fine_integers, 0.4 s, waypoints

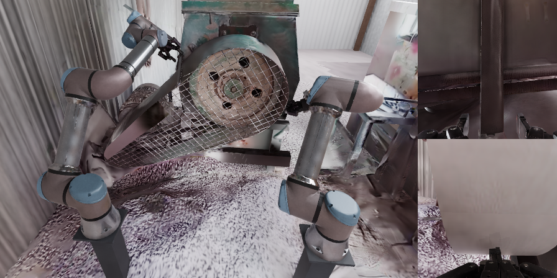R 735 -367 706, 9 90 -43, 97 2 24, 0. L 808 260 987, 26 -67 -69, 16 74 -65, 62. Camera -596 -49 1368, 83 8 -55, 9 -100 1
73501,-36655,70584,-14457,-17095,-11663,0,80826,25955,98696,771,26390,-10333,6199

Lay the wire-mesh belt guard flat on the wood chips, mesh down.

73239,-34896,71395,-14382,-17283,-11645,0,81612,23735,96649,785,26404,-10302,5757
